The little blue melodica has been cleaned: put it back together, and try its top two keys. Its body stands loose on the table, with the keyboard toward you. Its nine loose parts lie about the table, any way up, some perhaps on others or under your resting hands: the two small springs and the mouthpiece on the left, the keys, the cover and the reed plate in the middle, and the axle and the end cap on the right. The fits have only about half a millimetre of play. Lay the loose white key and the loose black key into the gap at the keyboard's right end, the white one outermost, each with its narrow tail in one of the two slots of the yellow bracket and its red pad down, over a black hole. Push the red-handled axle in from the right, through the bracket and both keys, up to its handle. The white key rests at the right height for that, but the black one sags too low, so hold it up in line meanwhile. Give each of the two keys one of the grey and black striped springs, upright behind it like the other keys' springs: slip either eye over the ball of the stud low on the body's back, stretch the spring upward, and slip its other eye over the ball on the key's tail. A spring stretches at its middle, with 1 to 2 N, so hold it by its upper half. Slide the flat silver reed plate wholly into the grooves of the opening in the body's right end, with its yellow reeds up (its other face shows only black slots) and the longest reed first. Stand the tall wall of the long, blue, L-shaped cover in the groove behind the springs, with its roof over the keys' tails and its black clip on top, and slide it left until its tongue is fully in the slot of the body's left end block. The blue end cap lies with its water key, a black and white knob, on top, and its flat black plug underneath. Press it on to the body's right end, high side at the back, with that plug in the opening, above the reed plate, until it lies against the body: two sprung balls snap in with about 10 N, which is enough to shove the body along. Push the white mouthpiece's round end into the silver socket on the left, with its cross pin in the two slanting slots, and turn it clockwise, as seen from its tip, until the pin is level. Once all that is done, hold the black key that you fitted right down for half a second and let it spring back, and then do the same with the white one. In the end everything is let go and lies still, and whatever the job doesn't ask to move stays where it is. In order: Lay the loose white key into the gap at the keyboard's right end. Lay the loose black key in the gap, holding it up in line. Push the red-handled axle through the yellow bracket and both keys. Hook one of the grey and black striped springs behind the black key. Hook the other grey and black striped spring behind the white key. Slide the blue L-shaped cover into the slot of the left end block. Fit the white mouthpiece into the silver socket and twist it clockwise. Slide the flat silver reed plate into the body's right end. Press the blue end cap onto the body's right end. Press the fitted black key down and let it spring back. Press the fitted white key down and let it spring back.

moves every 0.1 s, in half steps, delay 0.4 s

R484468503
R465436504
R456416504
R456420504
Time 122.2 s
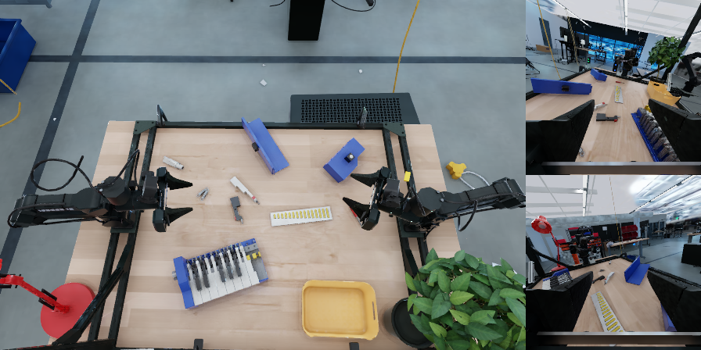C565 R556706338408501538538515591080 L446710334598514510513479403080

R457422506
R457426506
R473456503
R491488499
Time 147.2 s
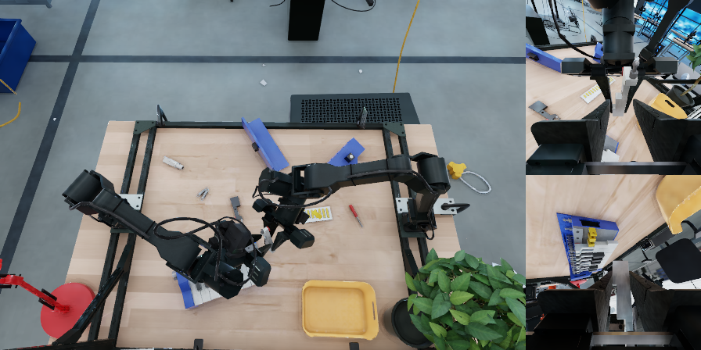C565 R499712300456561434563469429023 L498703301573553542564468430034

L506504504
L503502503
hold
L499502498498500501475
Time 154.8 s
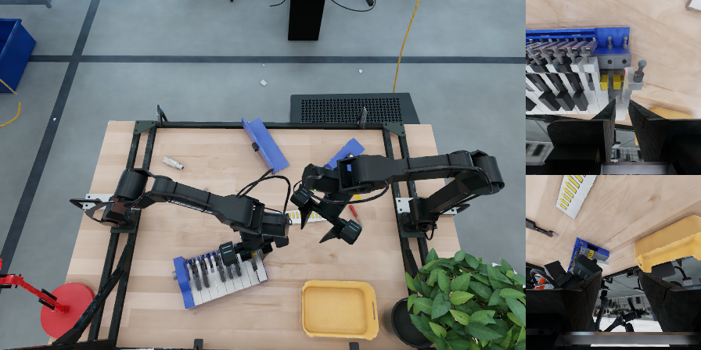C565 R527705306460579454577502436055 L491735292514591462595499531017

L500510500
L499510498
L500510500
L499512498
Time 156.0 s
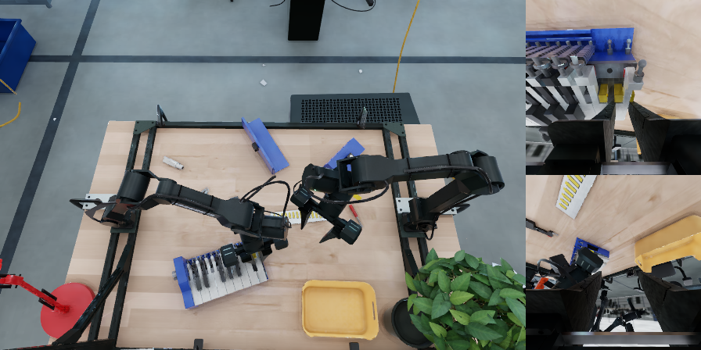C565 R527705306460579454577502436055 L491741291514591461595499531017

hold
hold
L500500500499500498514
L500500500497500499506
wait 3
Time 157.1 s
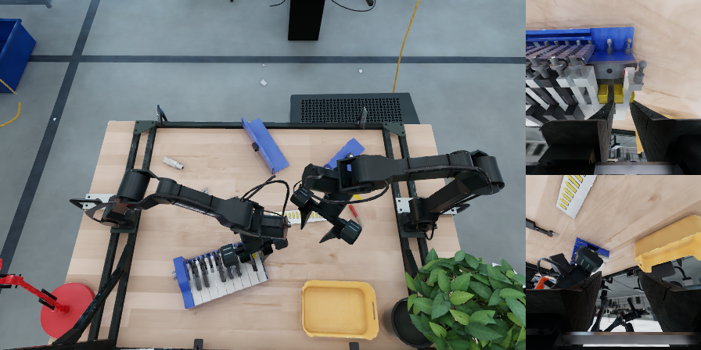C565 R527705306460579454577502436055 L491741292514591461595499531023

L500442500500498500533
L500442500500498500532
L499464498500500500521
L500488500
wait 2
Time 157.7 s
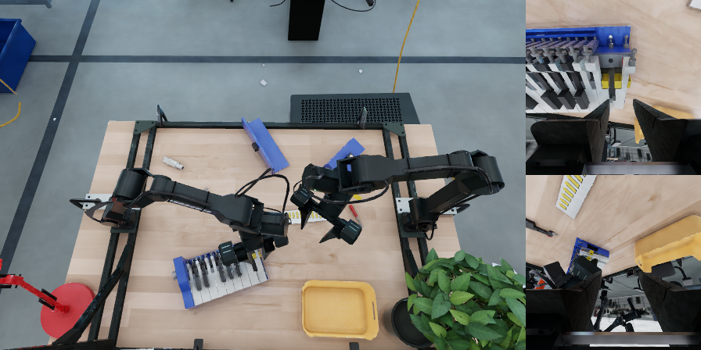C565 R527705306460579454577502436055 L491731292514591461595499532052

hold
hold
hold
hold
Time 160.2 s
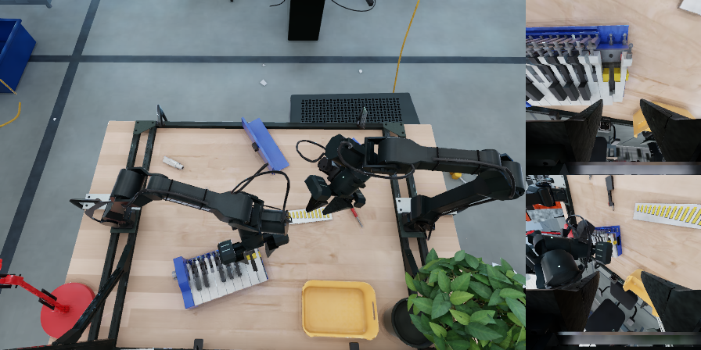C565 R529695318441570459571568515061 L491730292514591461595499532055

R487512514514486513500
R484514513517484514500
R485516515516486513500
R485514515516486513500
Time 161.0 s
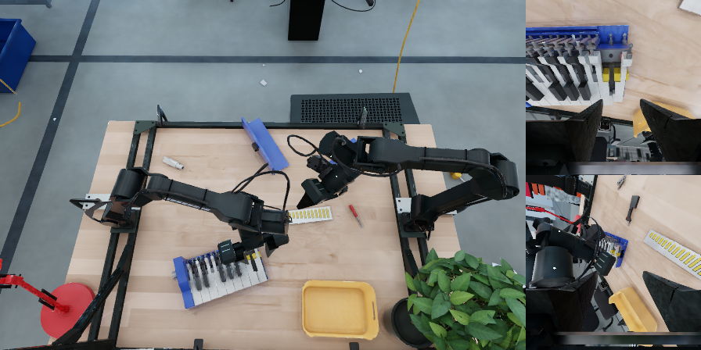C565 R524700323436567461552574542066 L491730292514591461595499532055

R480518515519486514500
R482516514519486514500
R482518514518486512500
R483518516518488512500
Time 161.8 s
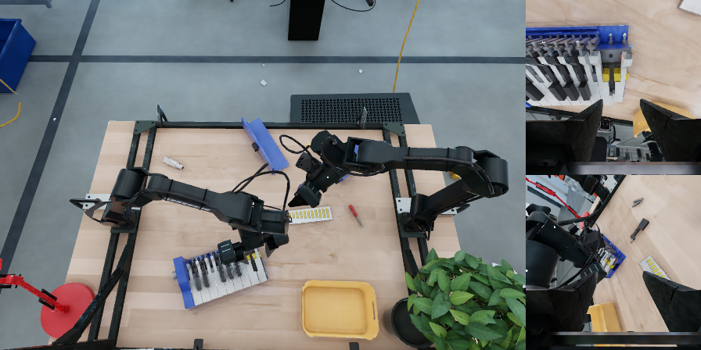C565 R517707329431563465527567569066 L491730292514591461595499532055

R487518510513490510500
R487516510512492508500
R483516512515490509500
R481518512517490510500
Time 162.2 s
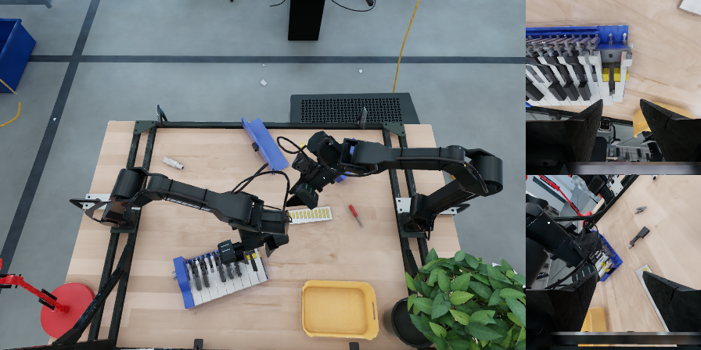C565 R514710331429562466518562576066 L491730292514591461595499532055

R486520513515492509500
R485518511514492507500
R483520512514492507500
R481520512515490509500
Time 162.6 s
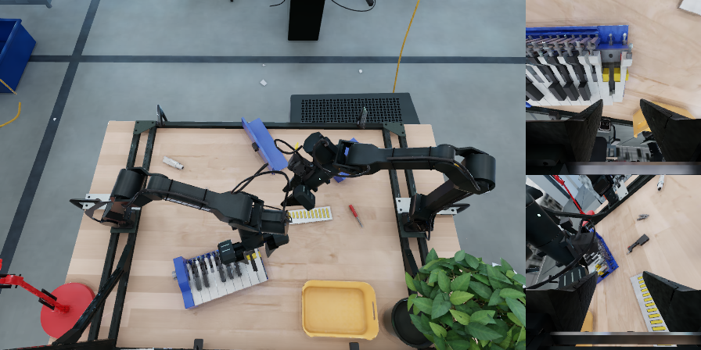C565 R510713334427561468509555583066 L491730292514591461595499532055

R480518513515490511500
R490514507511494504500
R488512507511496504500
R486516508511494506500
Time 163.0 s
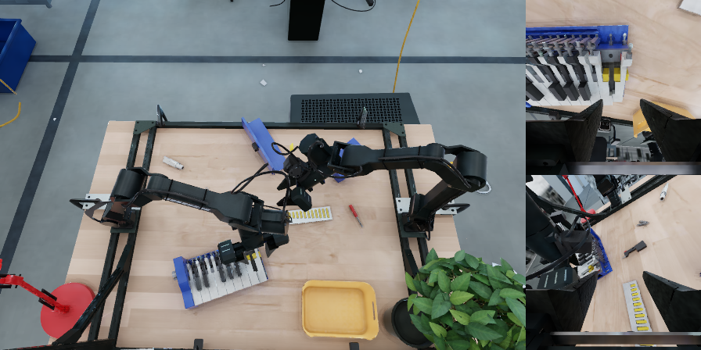C565 R507717336426560469501547588066 L491730292514591461595499532055

R482520510512492508500
R481520511515492509500
R484518509511494506500
R484518509511494506500
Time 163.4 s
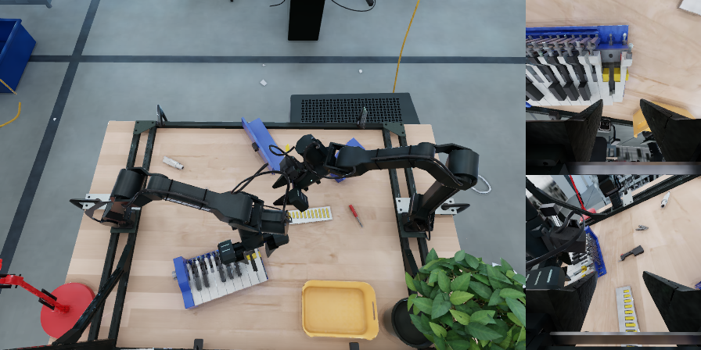C565 R504720338424559471495539592066 L491730292514591461595499532055

R482516508511494506500
R481518511512494508500
R480518509512494508500
R480520509513494505500
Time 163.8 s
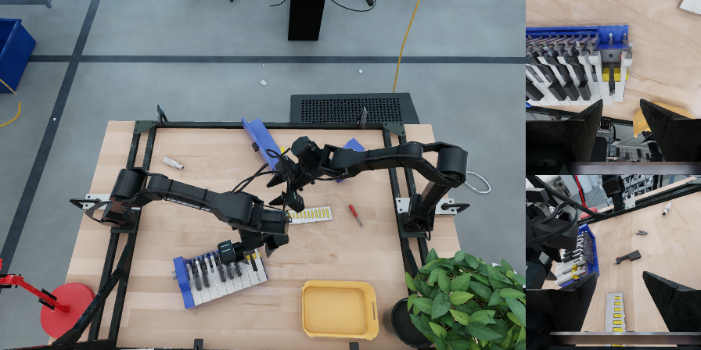C565 R501724340423558472489532594066 L491730291514591461595499532055

R486516508511496504500
R485516506509496505500
R481518506509496505500
R479520507508496503500
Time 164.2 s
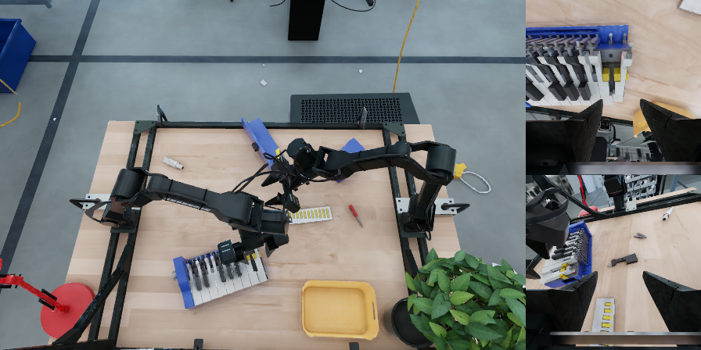C565 R497729342422556473484523596066 L491730291514591461595499532055

R476516506509496505500
R479520507509496505500
R480520504509494505500
R481516506509496505500
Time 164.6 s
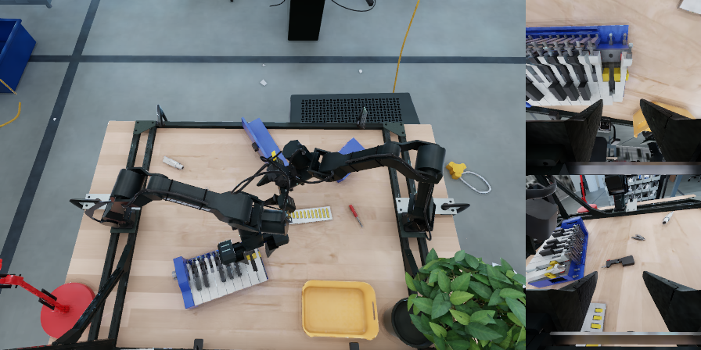C565 R493732343421556475480516597066 L491730291514591461595499532055

R486512504505498502500
R488512503505498502500
R486512502
R484514503505498502500
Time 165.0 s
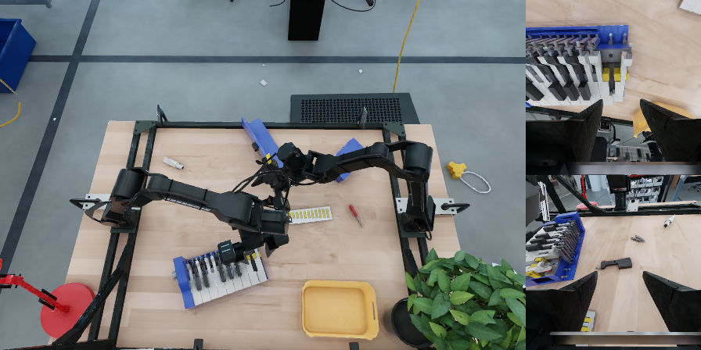C565 R489736344420554475477510597066 L491730291514591461595499532055

R486514504
R488510503505498502500
R491510504
R490510502
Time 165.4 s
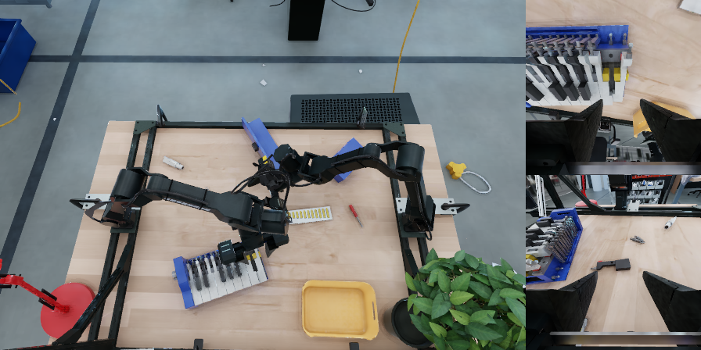C565 R487739345419554476476507597066 L491730291514591461595499532055

R492508501503498501500
R493506503
R494506501
R494504501
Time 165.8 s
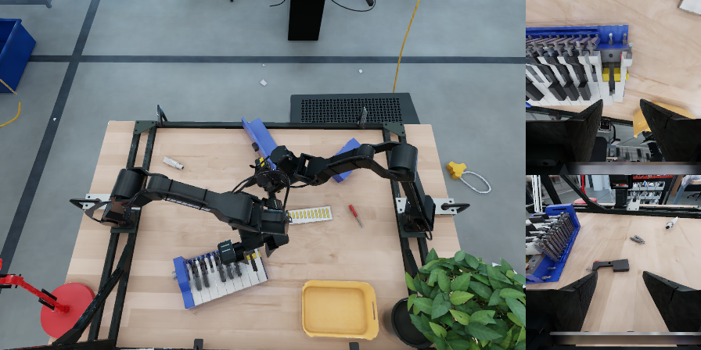C565 R484741346419554476475505597066 L491730291514591461595499532055

R496506500503498501500
R494508502
R494506501
R493506499
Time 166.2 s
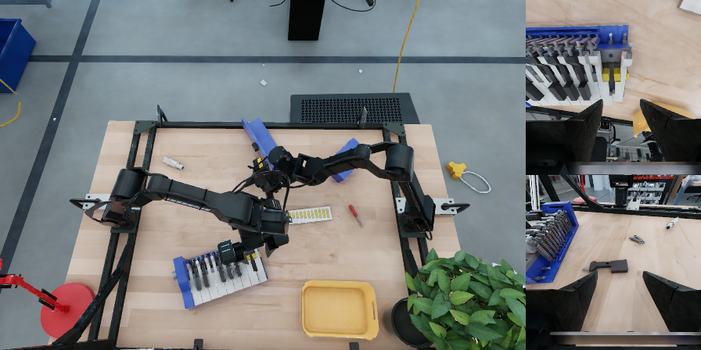C565 R483743346419554476474503597066 L491730291514591461595499532055

R493502503503500503500
R494506502
R494506502
R494506502
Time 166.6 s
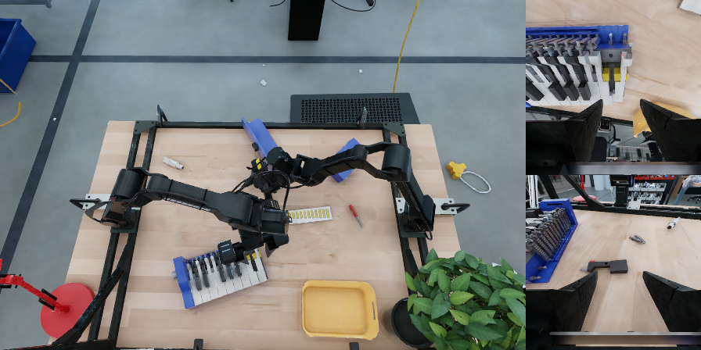C565 R482744346419554476473502596066 L491730291514591461595499532055

R496504500
hold
hold
hold
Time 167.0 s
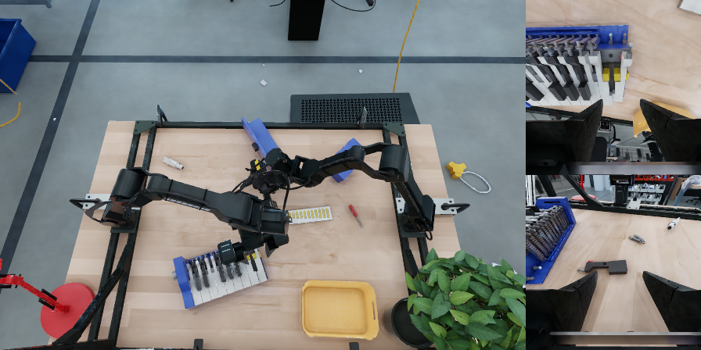C565 R481745346419554477474501596066 L491730291514591461595499532055

hold
R497506499500498500488
R497510497501496502488
R496512495499496503493
R497512497
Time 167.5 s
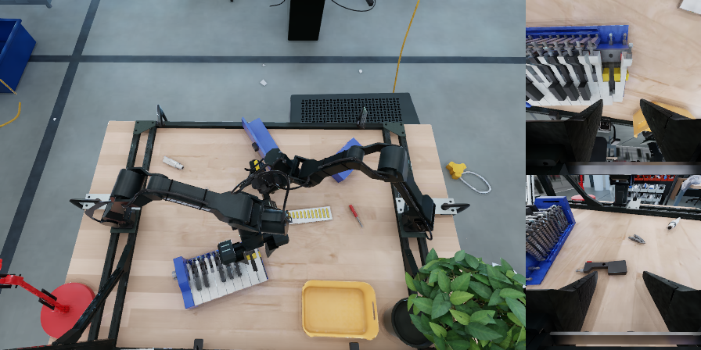C565 R480745346419553477474501596066 L491730291514591461595499532055

R497506497
R497504497
R495504498
R493504499
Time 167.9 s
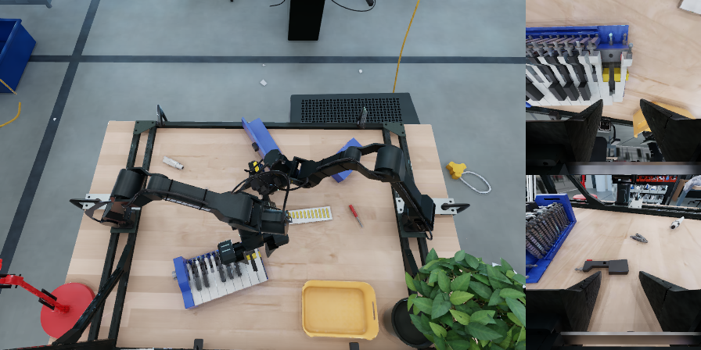C565 R480747346419553475471501596055 L491730291514591461595499532055

R495506498
R494504496
R494504496
R493504499
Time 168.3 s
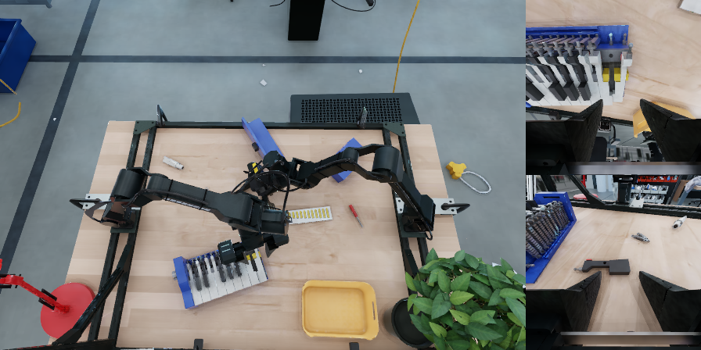C565 R479748345419552475471501596055 L491730291514591461595499532055

R493504499
R492502497
R493504499
R493506499
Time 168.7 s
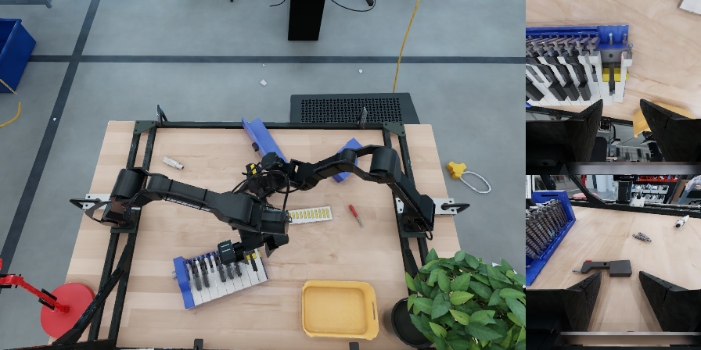C565 R477749345419553475471501596055 L491730291514591461595499532055

R494504501
R496502500
hold
R499500498500498500469
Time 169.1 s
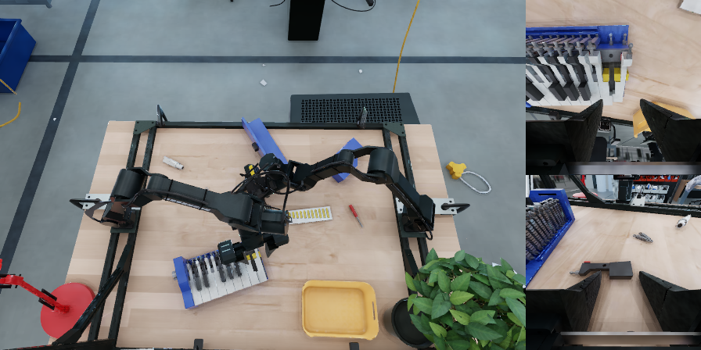C565 R476750344418552475471500596055 L491730291514591461595499532055

R500500500500500500469
R502502499499500498480
R502500499500500500490
R501500502500500500490
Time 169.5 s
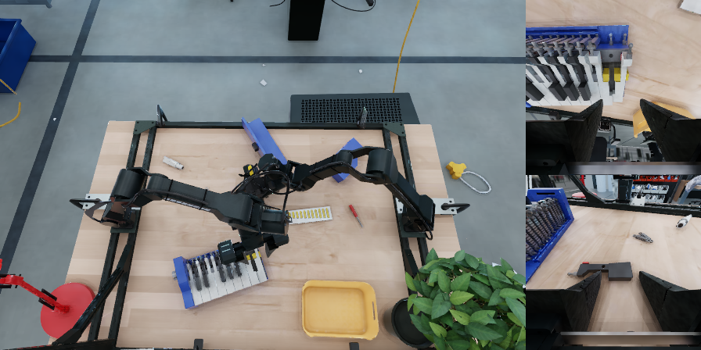C565 R475750344419552475471500596044 L491730291514591461595499532055

R500502500500500500490
hold
hold
hold
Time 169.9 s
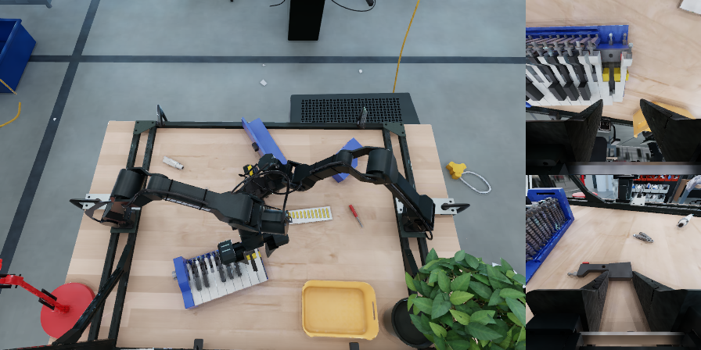C565 R475750344419552475471501596035 L491730291514591461595499532055

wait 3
L491478508
L481456517
L480442524
L480442524
L488466514
L495488504
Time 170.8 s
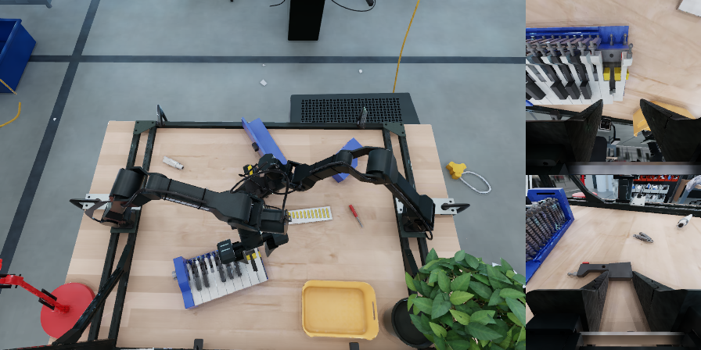C565 R475750344419552475471501596035 L490726293514591461595499532055

hold
hold
hold
hold
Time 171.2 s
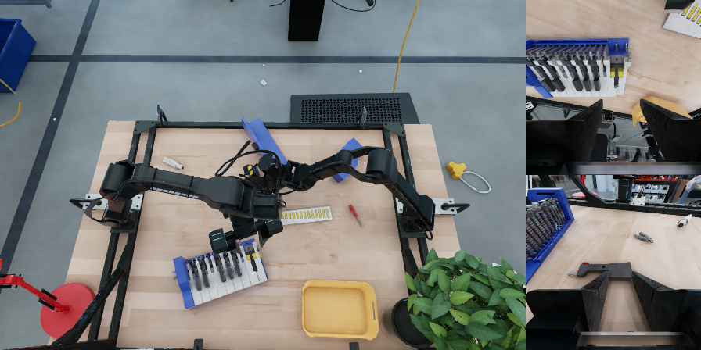C565 R475750344419552475471501596035 L487718296514591461595499532055

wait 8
L499502503501502497500
L498504510506504493500
L493506518509510490500
L488508529513516486500
L484510539518520481500
L480514545523524477500
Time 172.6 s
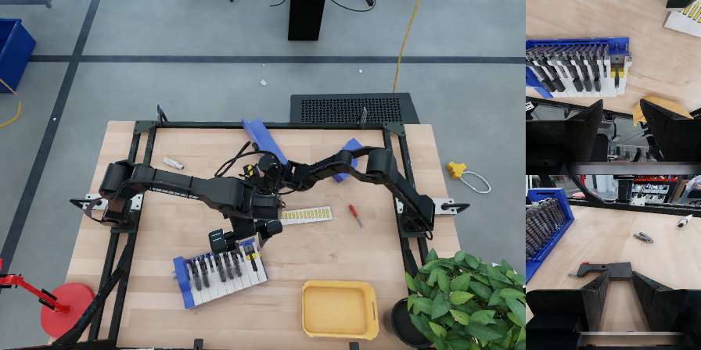C565 R475750344419552475471501596035 L486719296515591461595498530055

L475518554528526475500
L469520559533528475500
L461524562535532476500
L457526568538532477500
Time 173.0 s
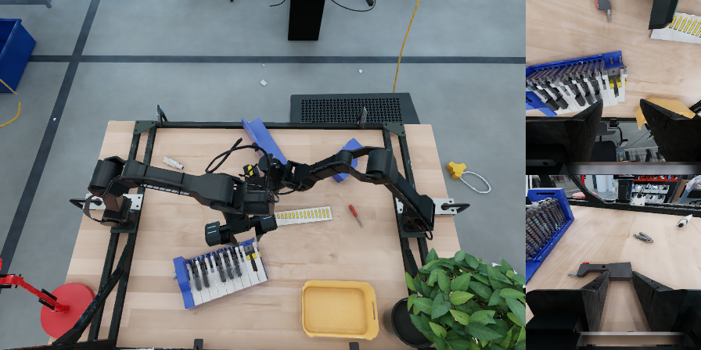C565 R475750344419552475471501596035 L483721304521593469597483516055

L451530569543534477500
L447530569545534478500
L440532569547532482500
L440534567546530487500
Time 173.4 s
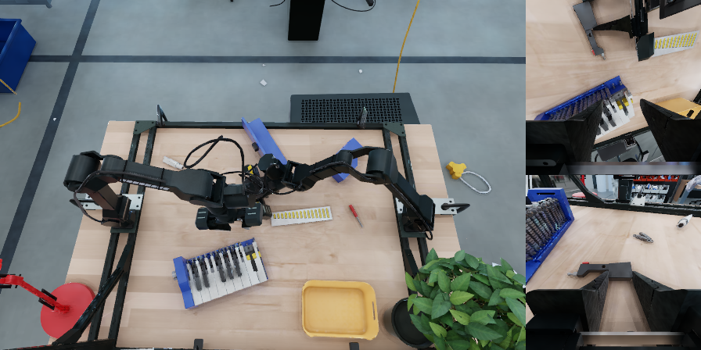C565 R475750344419552475471501596035 L475726316532594485594466489055

L436538564548528490500
L435536561547526493500
L435536556546524496500
L439534550543522499500
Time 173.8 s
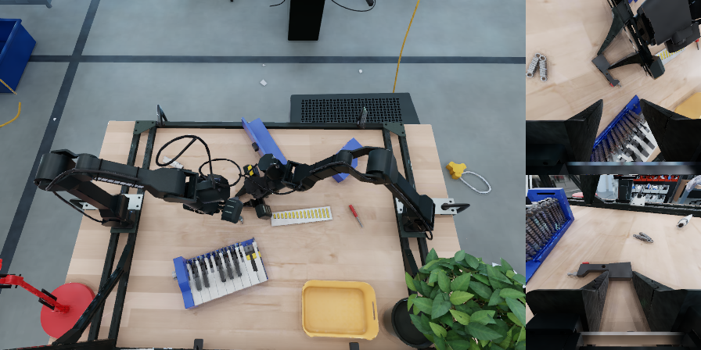C565 R475750344419552475471501596035 L464732330543590505583463457055

L442532547539518501500
L447530538536514502500
L454526530532512504500
L463520525526510504500
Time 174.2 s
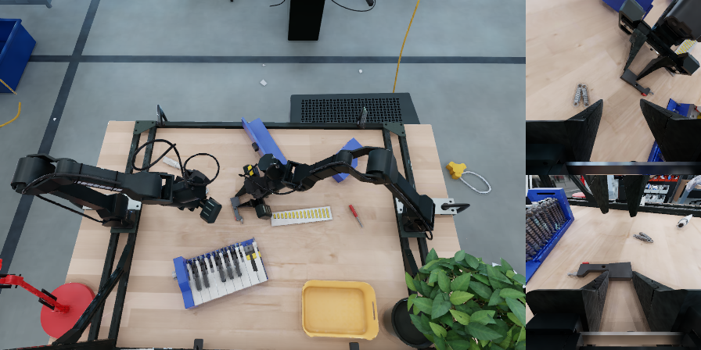C565 R475750344419552475471501596035 L451739342548584524571478434055

L471514519517506504500
L483508512509504501500
L493504505
hold
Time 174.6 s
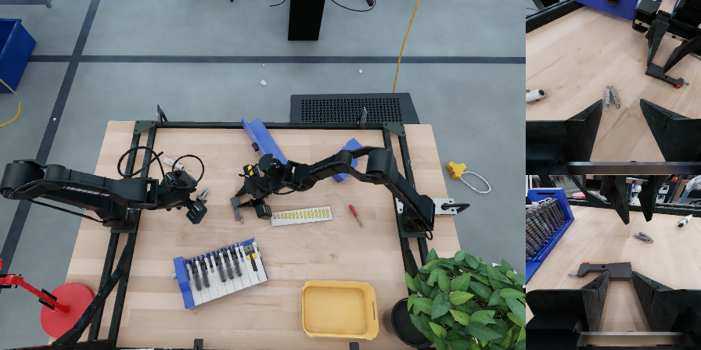C565 R475750344419552475471501596035 L441744349549579537565495424055

hold
hold
hold
hold
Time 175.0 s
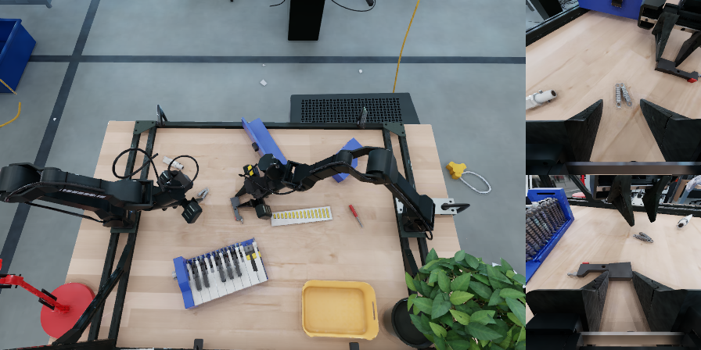C565 R475750344419552475471501596035 L439746350550577540564498423055

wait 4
R500484500
R500466500
R507450491
R512440482
R510460487
R502484495
hold
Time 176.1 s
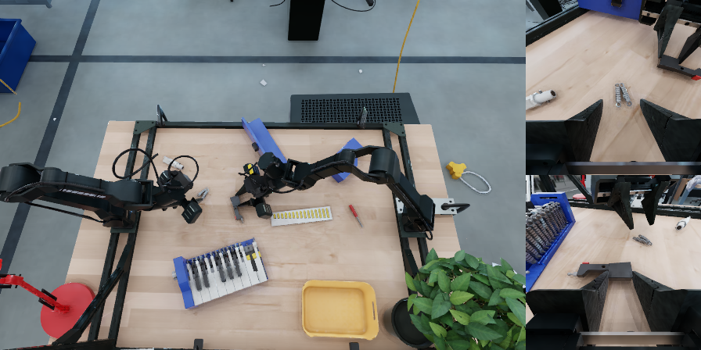C565 R476745344419553475471501596035 L439746350550577540564498423055

hold
hold
hold
R497498497503498497490
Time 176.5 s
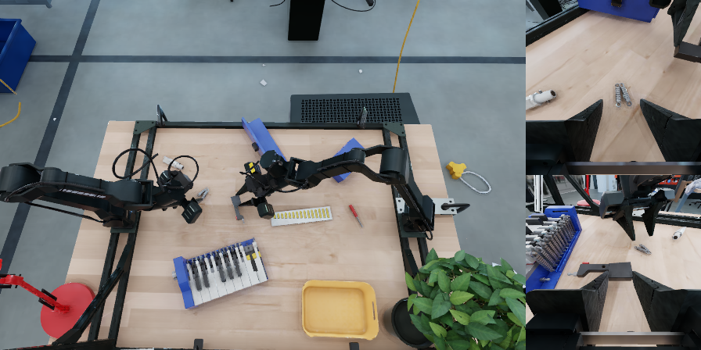C565 R477741342419553475471501596035 L439746350550577540564498423055

R497500493508498492490
R494500487512496488490
R496500480516494487490
R497496477520492485490
R502496473523492482490
R507494471525490478490
R512492471527486477490
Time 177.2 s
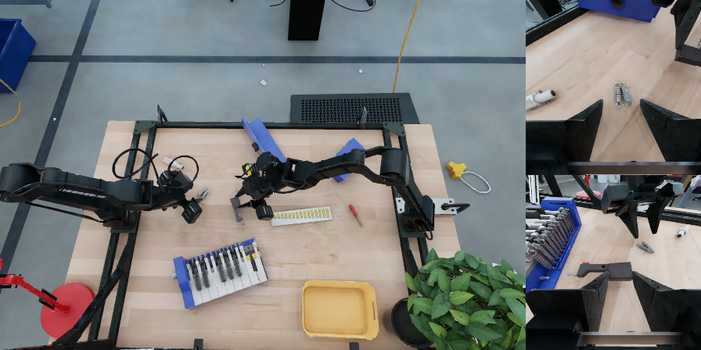C565 R476741340424560477468496595035 L439746350550577540564498423055

R516486467529484477490
R523484468531482476490
R530480470533480475490
R536474472531480476490
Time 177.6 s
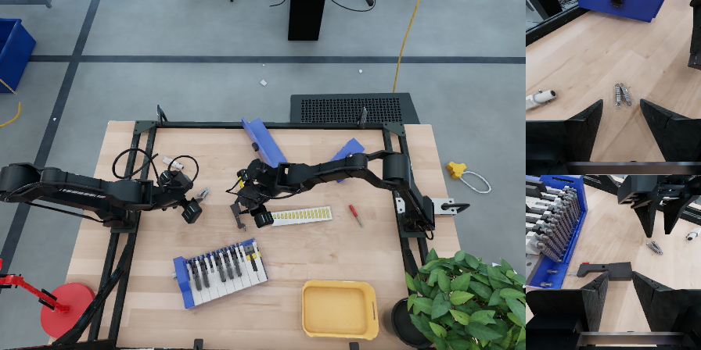C565 R478740334435574483460486591035 L439746350550577540564498423055

R538470473531478476490
R540470476528478475490
R541470480527478477490
R540470483524480481490
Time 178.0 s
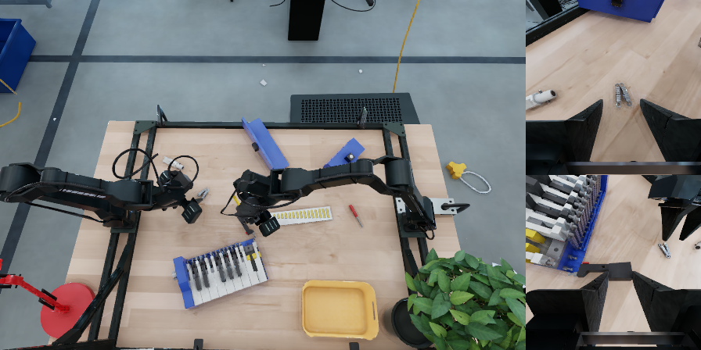C565 R483736328451587492444475579035 L439746350550577540564498423055

R536474487521482482490
R528474490516484487490
R521480493511488491490
R513490494507494495490
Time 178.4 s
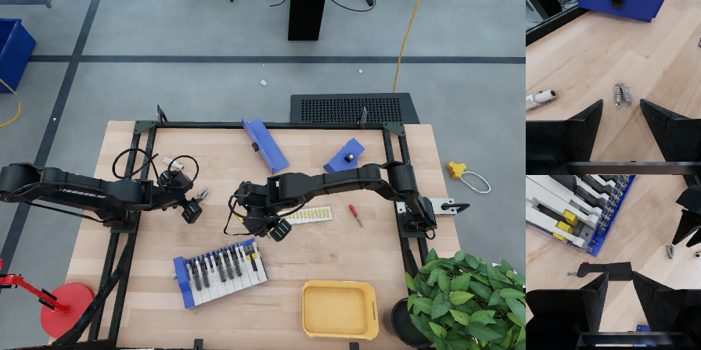C565 R491730323466594503429472565035 L439746350550577540564498423055

R504496500
R502498499
hold
hold
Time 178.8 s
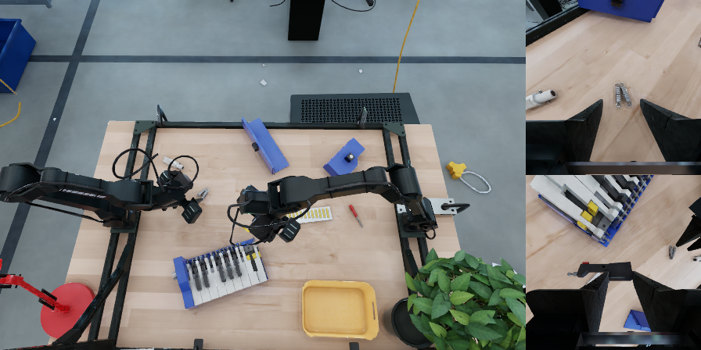C565 R496726322473596508422473556035 L439746350550577540564498423055

hold
hold
R504510489508492494490
R514534468526470480490
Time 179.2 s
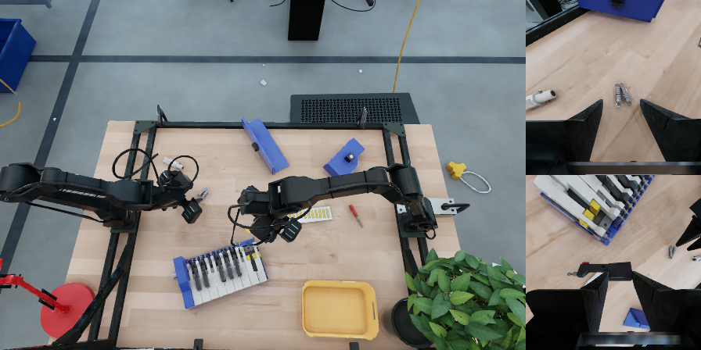C565 R496726322473596508422473556035 L439746350550577540564498423055

R530562444548442464490
R545572428565422455490
R548564429569416453490
R540544441562424458490
R525526463542450471490
R510508487517480488490
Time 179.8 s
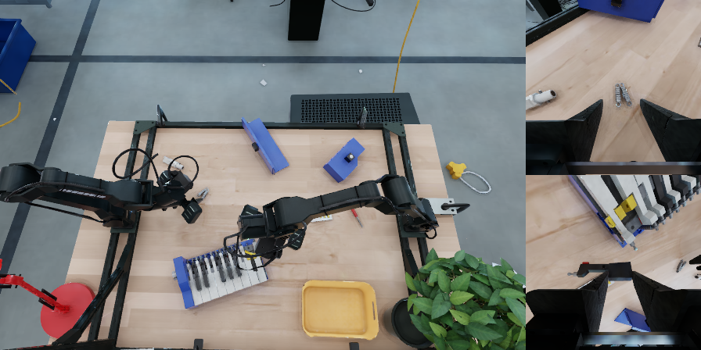C565 R501735312486595529404480519035 L439746350550577540564498423055

hold
hold
hold
hold
